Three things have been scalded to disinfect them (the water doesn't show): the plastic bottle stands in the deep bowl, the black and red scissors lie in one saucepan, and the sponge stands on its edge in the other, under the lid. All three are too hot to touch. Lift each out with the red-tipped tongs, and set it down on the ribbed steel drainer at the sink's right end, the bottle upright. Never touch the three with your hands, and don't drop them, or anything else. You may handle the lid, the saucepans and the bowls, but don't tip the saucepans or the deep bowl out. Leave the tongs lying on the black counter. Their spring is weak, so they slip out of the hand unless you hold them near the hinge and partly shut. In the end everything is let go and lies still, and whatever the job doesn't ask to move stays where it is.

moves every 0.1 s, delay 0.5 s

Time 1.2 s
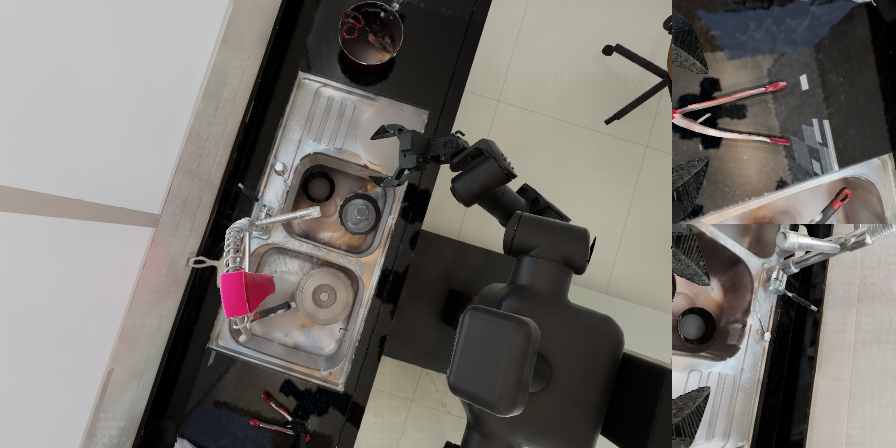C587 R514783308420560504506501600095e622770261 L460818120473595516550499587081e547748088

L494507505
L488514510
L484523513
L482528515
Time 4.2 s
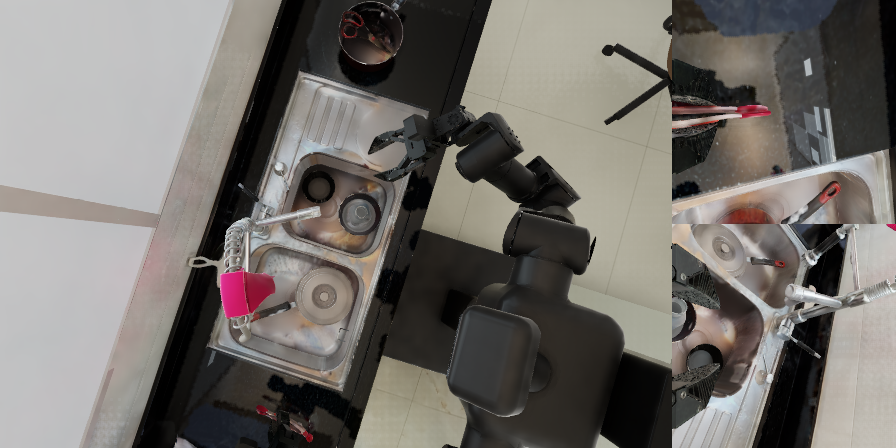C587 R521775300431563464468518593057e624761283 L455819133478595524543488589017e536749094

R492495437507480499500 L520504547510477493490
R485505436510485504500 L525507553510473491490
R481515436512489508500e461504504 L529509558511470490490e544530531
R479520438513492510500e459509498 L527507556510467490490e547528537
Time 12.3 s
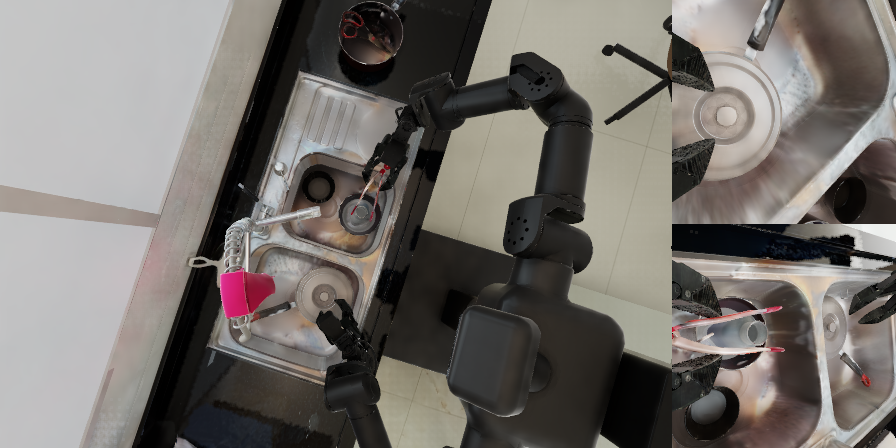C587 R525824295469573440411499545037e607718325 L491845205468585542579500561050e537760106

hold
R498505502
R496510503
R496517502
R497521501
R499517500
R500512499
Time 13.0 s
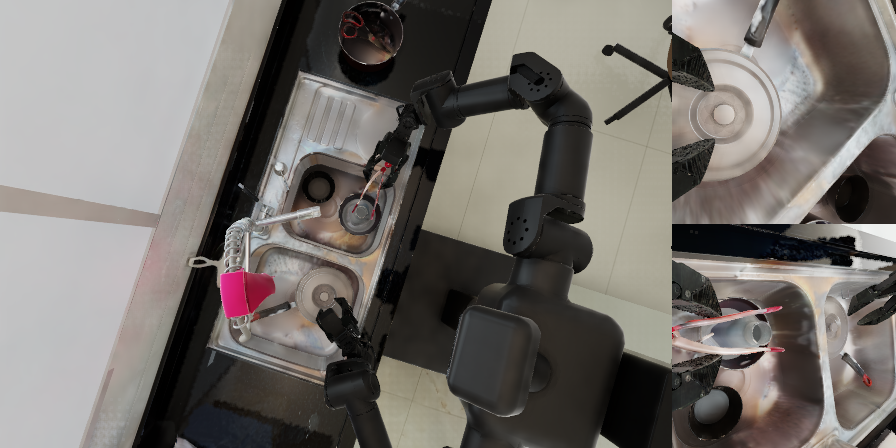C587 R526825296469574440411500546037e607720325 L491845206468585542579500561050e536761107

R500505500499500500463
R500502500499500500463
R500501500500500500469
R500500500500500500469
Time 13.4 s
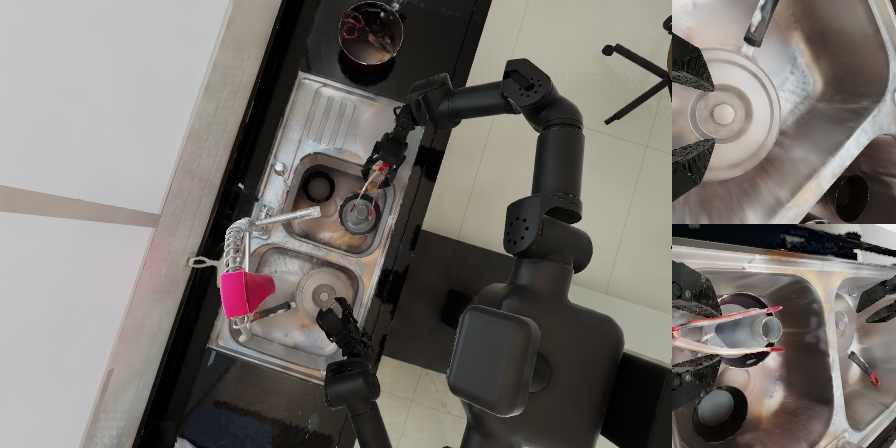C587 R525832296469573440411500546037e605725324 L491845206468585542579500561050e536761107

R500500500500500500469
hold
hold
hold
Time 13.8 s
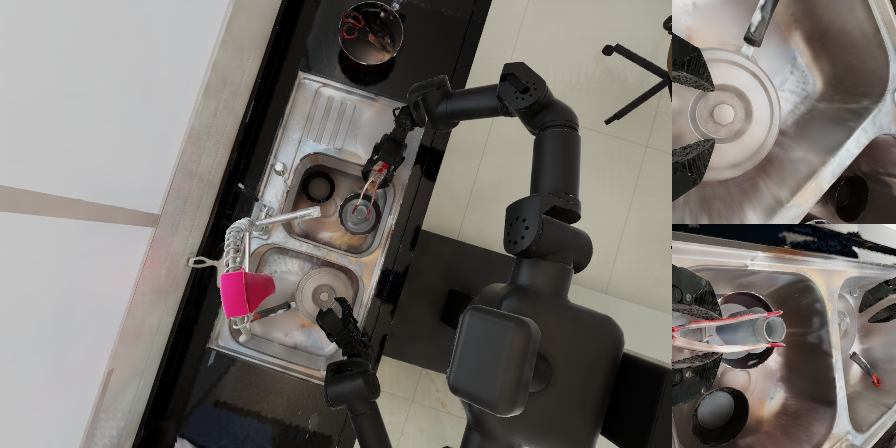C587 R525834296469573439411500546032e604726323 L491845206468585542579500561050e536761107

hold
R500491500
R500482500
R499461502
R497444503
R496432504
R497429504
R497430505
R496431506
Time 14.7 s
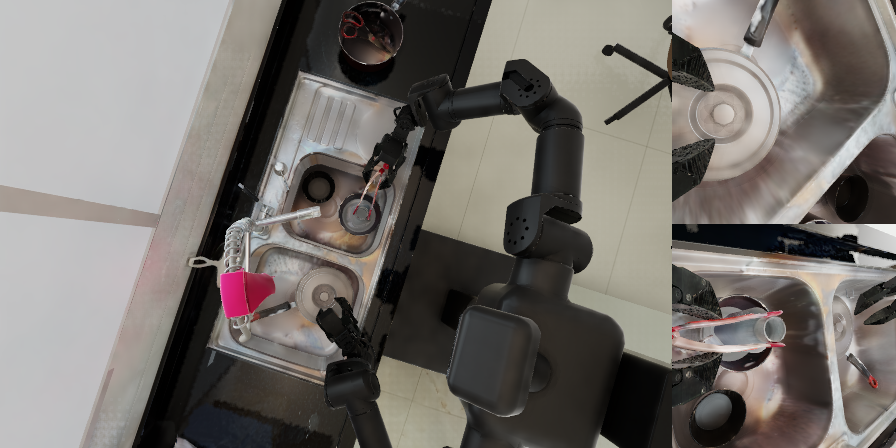C587 R526827295469573439411502546032e607720325 L491845206468585542579500561050e536761107

R492444517502505501490
R487456528502509501490
R481476544501515500490
R475488555501519501490
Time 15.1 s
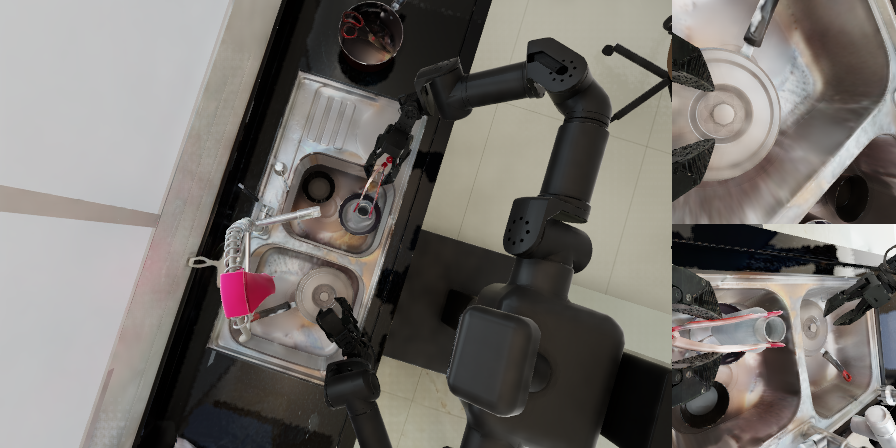C587 R524800296469572438411501546032e612702327 L491845206468585542579500561050e536761107

R473498563501522500490e493505502
R471499563501522501490
R473503562501522500490
R474504559500521500490
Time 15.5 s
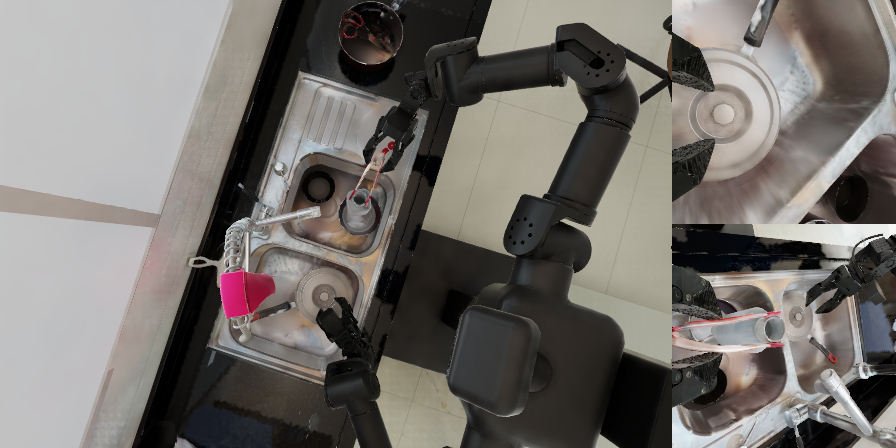C587 R520783305462573443417501556032e615691326 L491845206468585542579500561050e536761107

R475501548500517501490
R477500540500515502490
R485506523500509502490
R492513510500504502490
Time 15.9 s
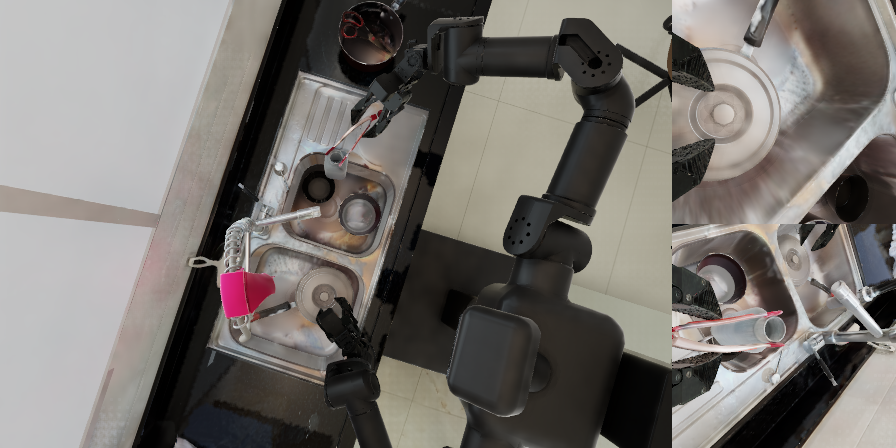C587 R510783328448574457437500577032e613693326 L491845206468585542579500561050e536761107

R496514503
R499514501
R500507500
hold
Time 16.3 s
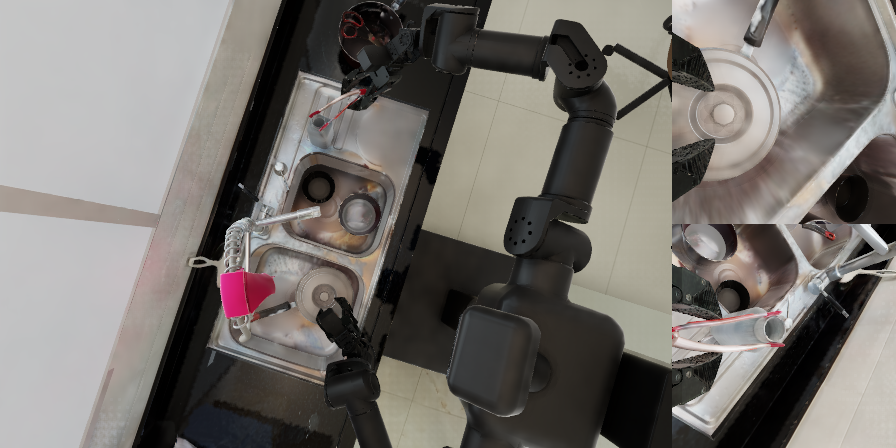C587 R502786348439574471458500591032e610701327 L491845206468585542579500561050e536761107

hold
hold
hold
hold
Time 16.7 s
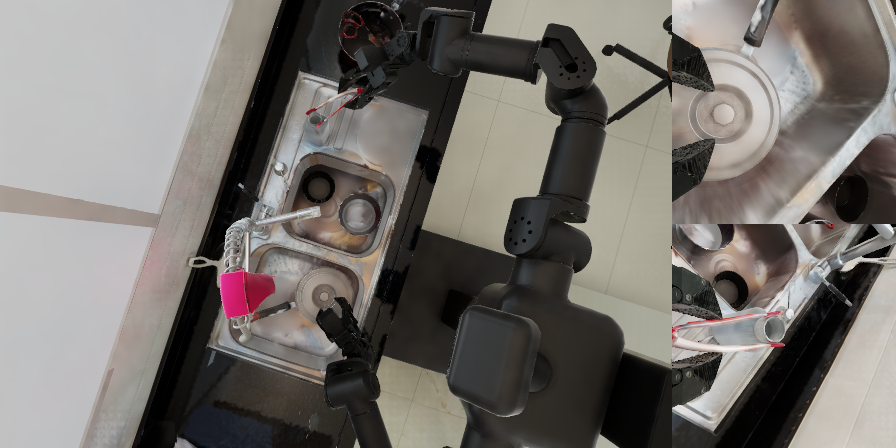C587 R501790348438573472458500591032e608705327 L491845206468585542579500561050e536761107

hold
R500500501
R500501501
R500501501500500500514 L497507504
R499501500499499500507 L493515508
L492523510
R498500499 L492526510
R499490499 L495522506
R501482500 L497516503
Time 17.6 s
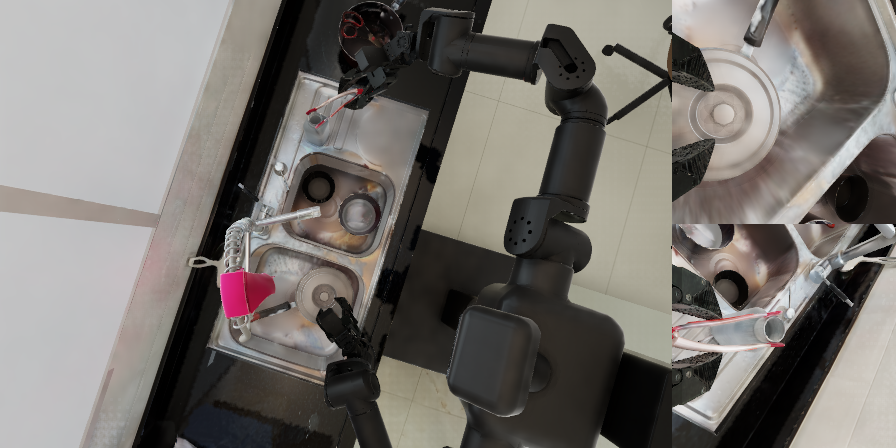C587 R501791349438573472458500591032e608705327 L491846207468585542579500561050e536761108

R510473511501504498500 L498507500
R519468520502507496500
R532477536503513493500 L499500500500500500460
R541490548503518491500 L499500500500500501460
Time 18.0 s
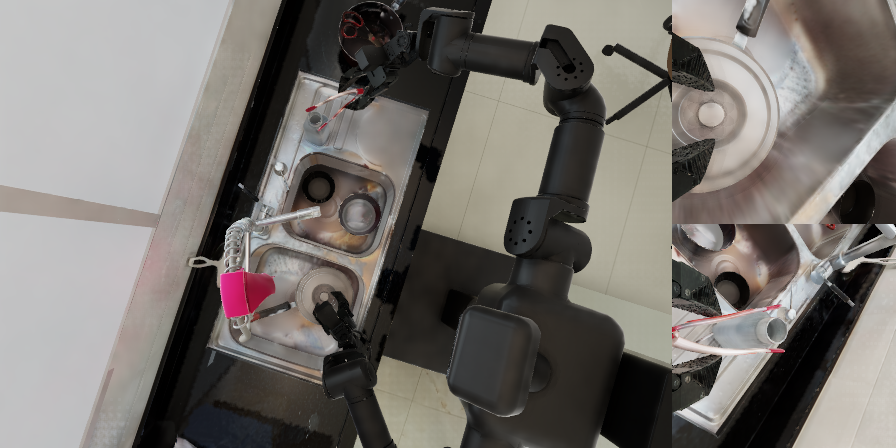C587 R501791348438573471458501591039e609704327 L488855211468585542579499561050e536764113

R544503554503520489500 L499499500500500501460
R541508556503521488500 L500500500500500500474
R535511557503523488500 L500500500500499500474
R528511558504525489500 L500500499500499500474
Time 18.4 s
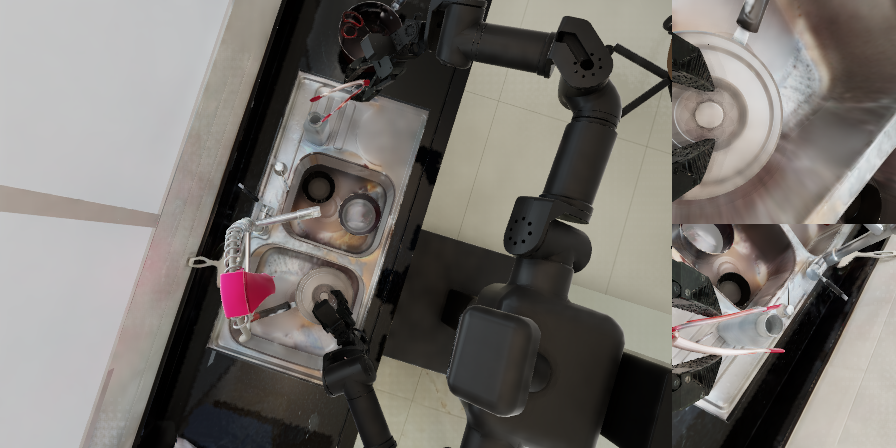C587 R506781354439575477465501594039e611697327 L488857211468585542579500561046e535765115

R524514553503523489500
R520514548502521491500
R510511536500518495500
R505509527499514497500
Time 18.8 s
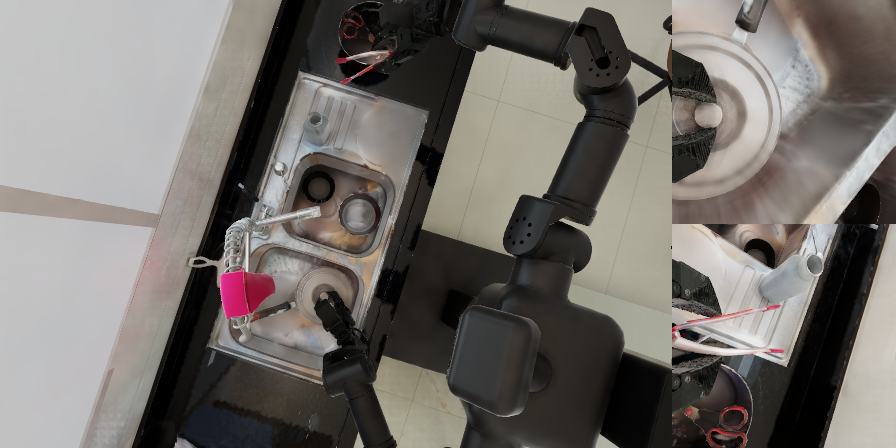C587 R525783379450587501499498600039e612693326 L488857211468585542579500561027e535765115

R499505517500509499500
R498503509500506500500
R499502503
Re495506499
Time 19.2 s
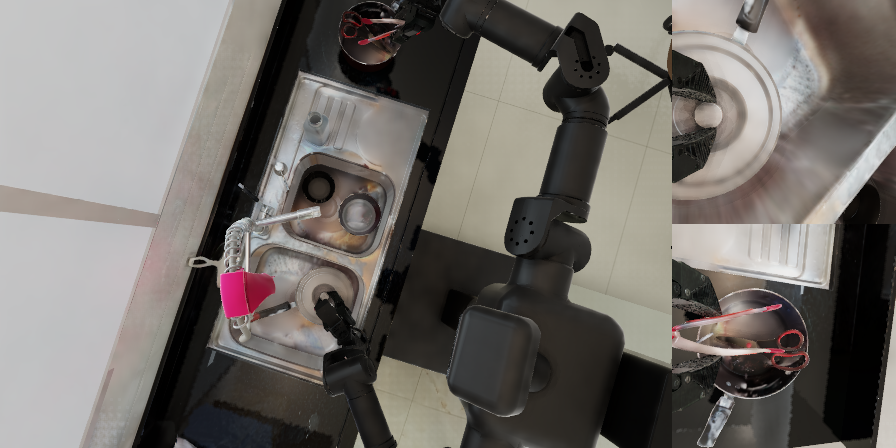C587 R537788401469593519529490595039e606704328 L488857211468585542579500561027e536765115

R499502499e496505499
R499503497
R499503497
R500502498
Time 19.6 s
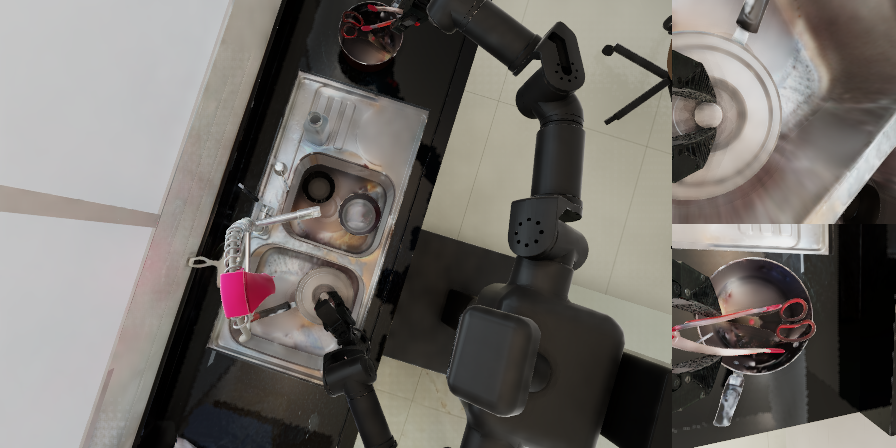C587 R538789407472593523537489592039e599711328 L488857211468585542579500561027e536765115

hold
hold
R500508499497500500500
R500515498496500501500
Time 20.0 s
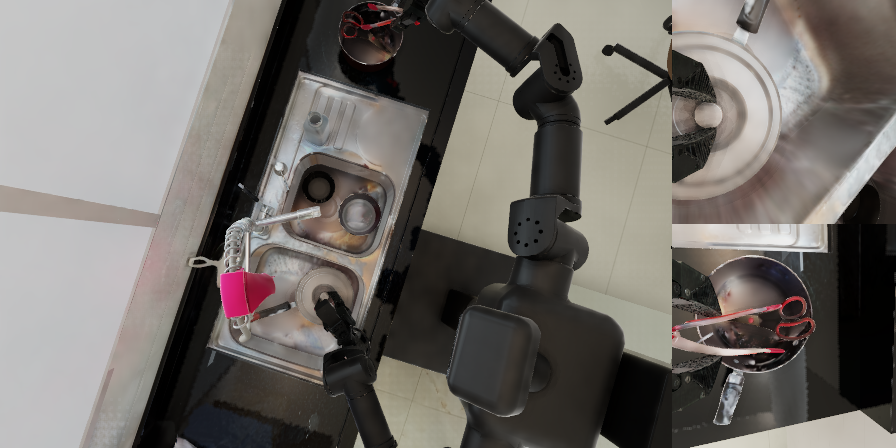C587 R537789406472593523537489592039e599712327 L488857211468585542579500561027e536765115

R498527496494500503500
R500535495492499504500
R502536496495500502500
R499530498
R498521498
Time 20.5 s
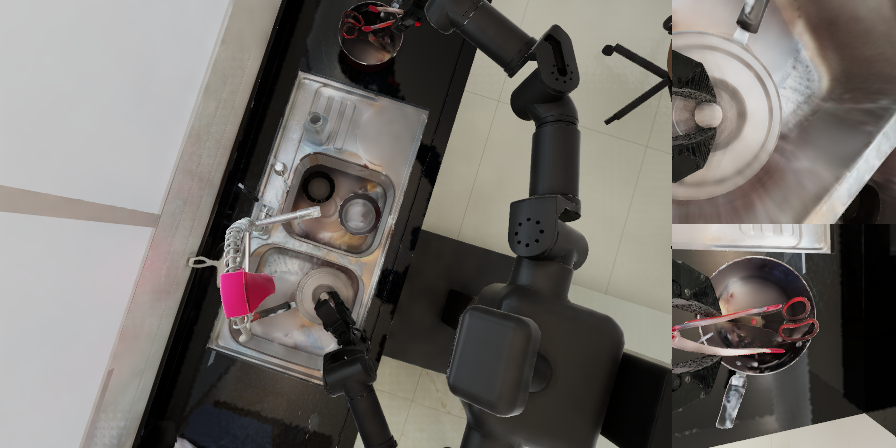C587 R538791406472594520538491592039e597713327 L488857211468585542579500561027e536765115

R500515499
R500507500499500500462e492505498
R500503500499500500462
R496499500500500501471
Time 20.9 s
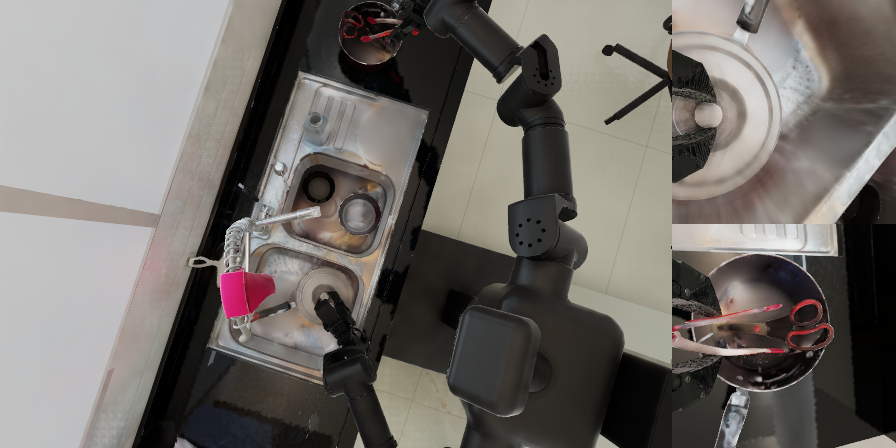C587 R538804405468594513537499593039e592718326 L488857211468585542579500561027e536765115

R497499499500500500473
R498499499500500500473
R498499500500499501473
hold
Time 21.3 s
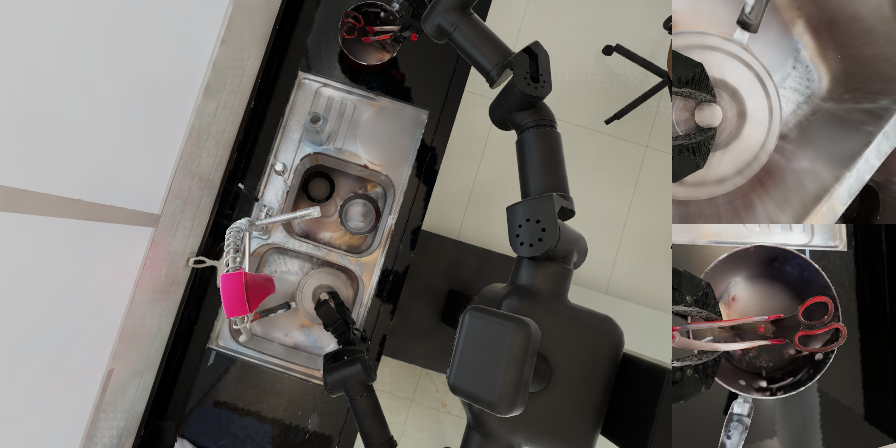C587 R539809405469594513537500593028e589721325 L488857211468585542579500561027e536765115

hold
hold
hold
R501490500 L500491500
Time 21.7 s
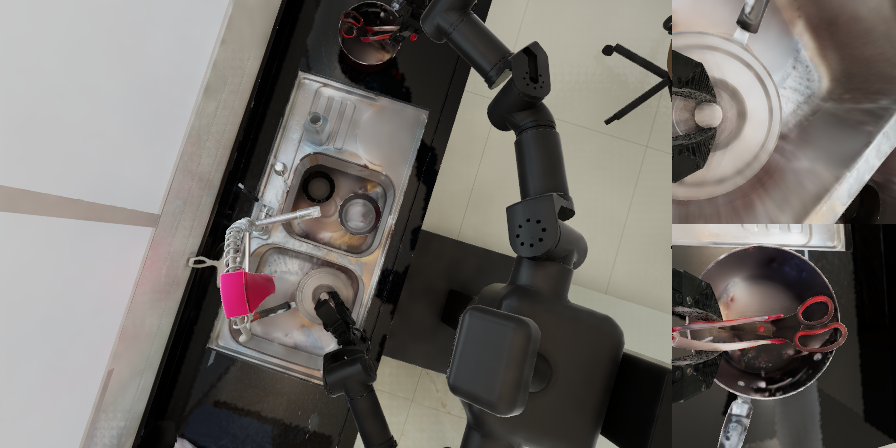C587 R538809405468594513537500593028e589721325 L488857211468585542579500561027e536765115

R502480499 L500482500
R504457500 L496464494
R507439500 L493451486
R504434495501499498490 L487443478
R501440488500499497490 L486441473
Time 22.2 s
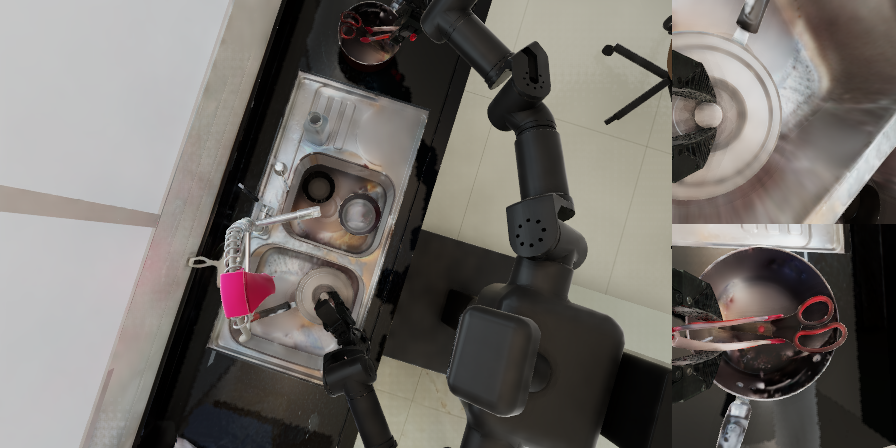C587 R538808404468594512537501593028e590720325 L488857211468585542579500562027e535764114

R488463466497497494490 L483452461e501475467
R481482449496496490490 L480463453e505470463
R475495444495494490490 L482479441
R475498451495494492490 L481487436
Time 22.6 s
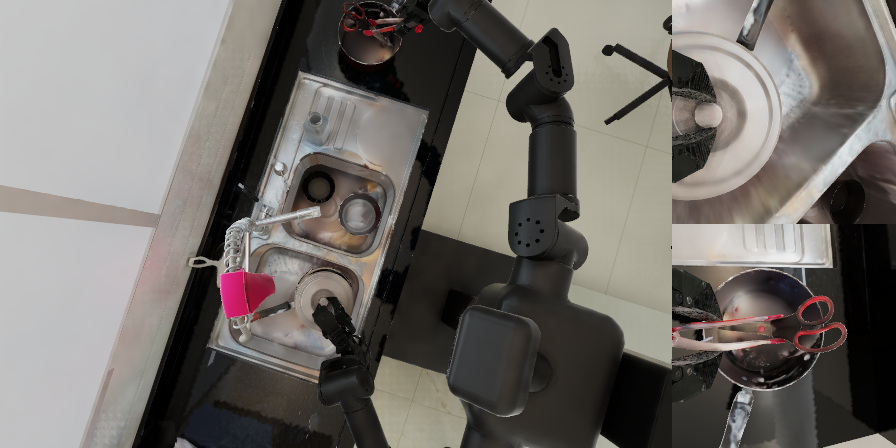C587 R540788402470595511538501593028e597712327 L487839206469585542579499562027e534758106

R482498463496496494490 L481493433
R484498471498497496490 L483493437
R488496477499498496490 L487496447e503451479
R488495478499498495490 L490498456e500458487
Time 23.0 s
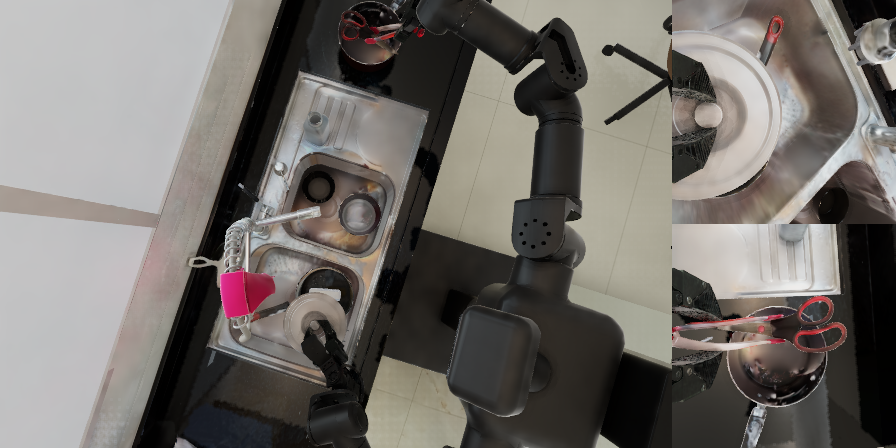C587 R535778385481598505534502594028e596707328 L480823188468584543579499561027e534745092

R484511473498498494490 L495500471
R480524469497497494490 L497501479
R485545475497497494490 L501501491
R489561482498498494490 L501501496
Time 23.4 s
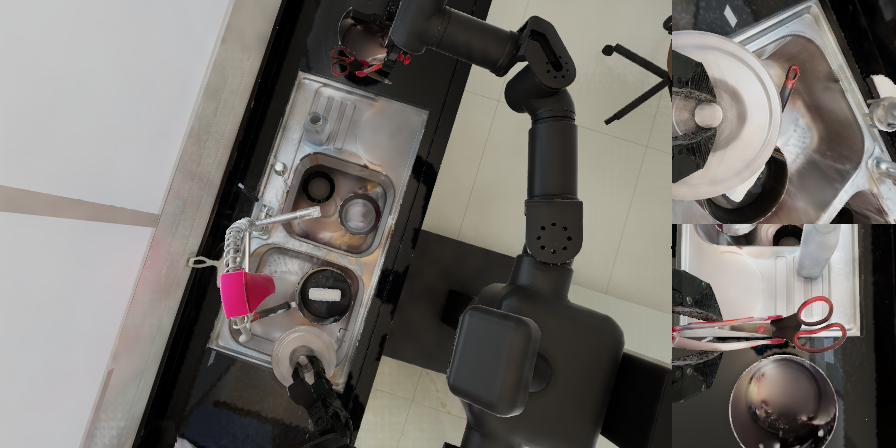C587 R530780371489599498530505595028e591704328 L473819167467584543579500562027e535726079

R495559489498499495490
R496551490498499497490
R499540495
R502534497
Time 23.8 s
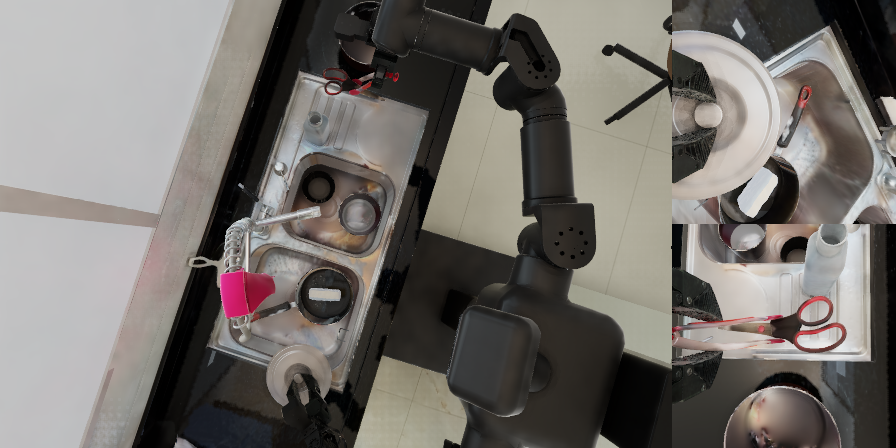C587 R524787360497600495528506596028e582700327 L470819156467585542579500562027e535714076

R501524498e490507495
R501518498e491503496
R501508502
R500502502
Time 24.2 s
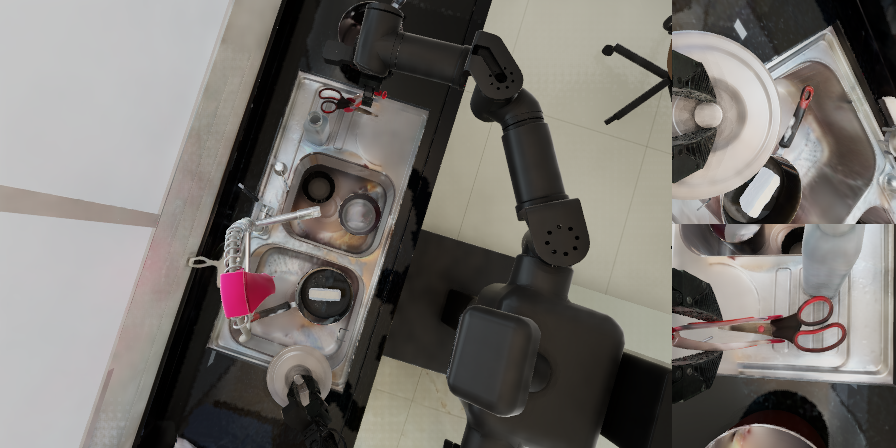C587 R521809356501600492526507596028e573709324 L471819156467585542579500562027e535713076

hold
hold
hold
R500500500500499499514
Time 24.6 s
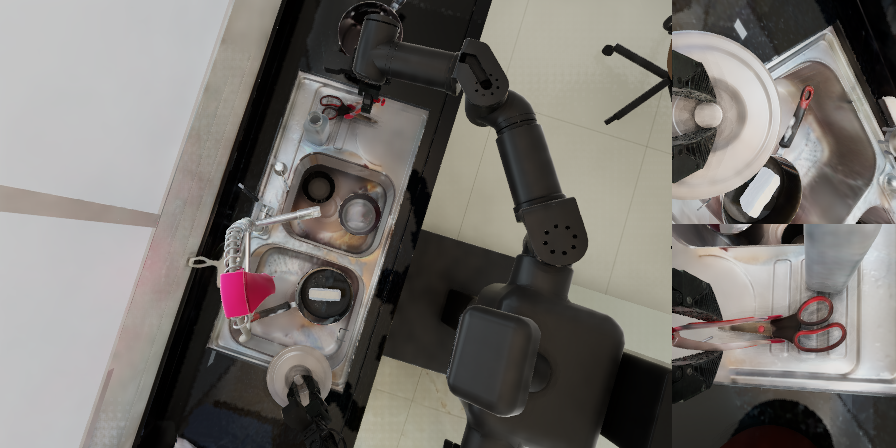C587 R522817355502600492526507596028e571712323 L471819156467585542579500562027e535713076

R500500500500499499510
R500500500500500500508
hold
hold
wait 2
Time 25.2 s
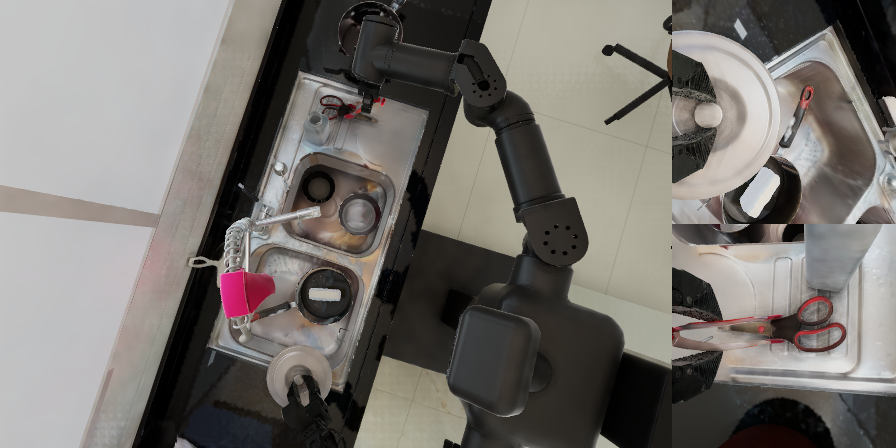C587 R521817355502600492526507596035e570712323 L471819156467585542579500562027e535713076

hold
hold
R502491500
R504481499
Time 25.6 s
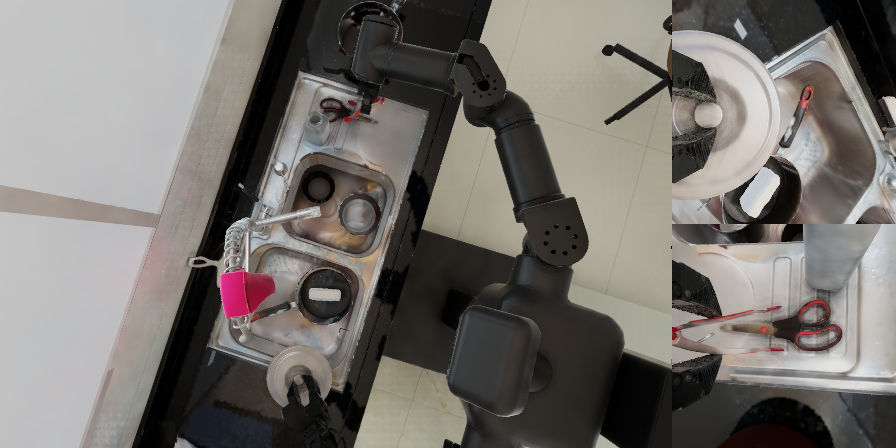C587 R521817355502600492526507596037e571711323 L471819156467585542579500562027e535713076

R503472490
R501469479501499502500
R497481465501498503500
R495495457501498503500
R497505444501497503500
R496506437502497504500
R498507433502497503500
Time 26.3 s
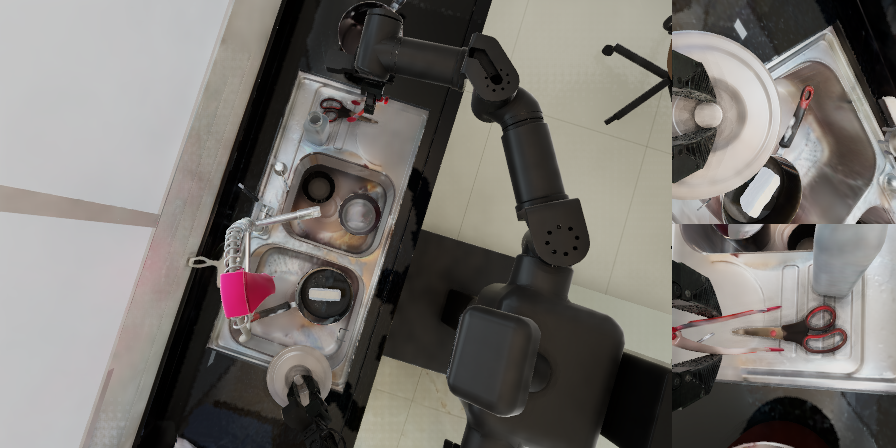C587 R523808351503600493526506596037e576709325 L471819156467585542579500562027e535713076

R498508430502496502500
R498508427501496502500
R497507426501496503500
R496507427502495502500
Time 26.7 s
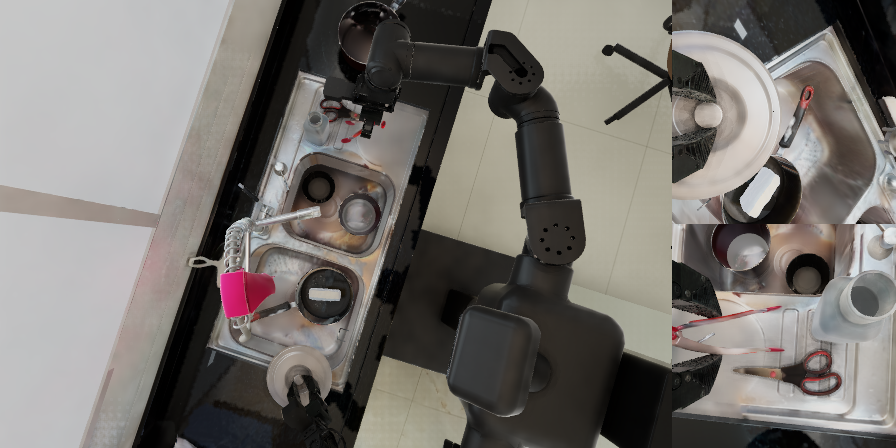C587 R520806333497600496523505597037e584709327 L471819156467585542579500562027e535713076

R495507424501495501500
R492506422500495501500
R491505423500495500500e466532484
R490505423500495498500e459535477
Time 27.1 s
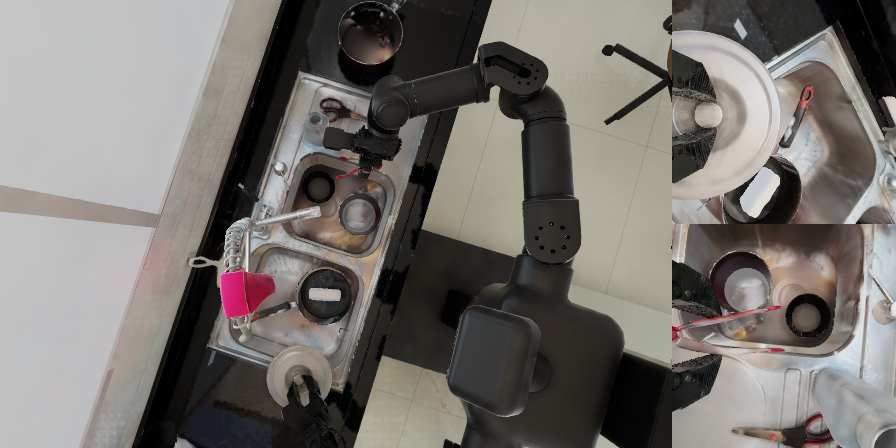C587 R516809303491600500520502598037e586712327 L471819156467585542579500562027e535713076

R489505421499495498500
R486503422499495497500
R486503423499496496500
R484503424500496495500
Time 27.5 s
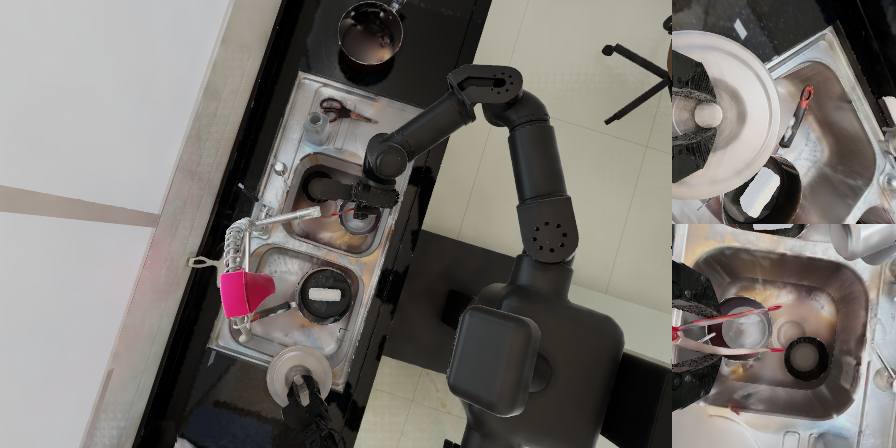C587 R513810278489599503516499599037e579718324 L471819156467585542579500562027e535713076

R484502425500496495500e445506448
R484510432500496496500e452500449
R485517442501496498500
R492533460
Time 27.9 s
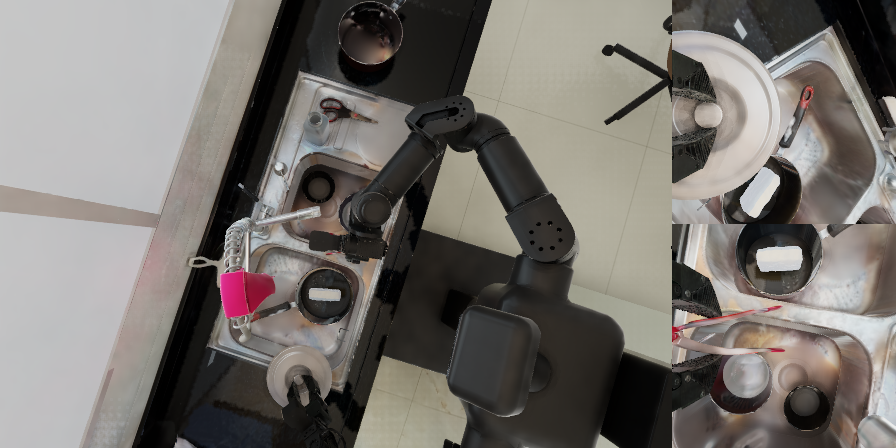C587 R508812246493600503511498599037e559731309 L471819156467585542579500562027e535713076

R498546473500498499500
R503549488e493509476
R504543492e495507480
R501528498
